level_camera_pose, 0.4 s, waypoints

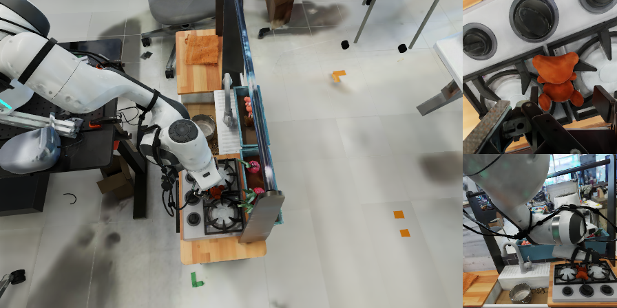R -61 907 323, 15 99 -6, 28 2 96, 62. Camera 1100, 1 90 45, 100 -1 0
R485727331515599494528502596062

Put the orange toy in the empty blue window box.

R487737329516599493525502597022
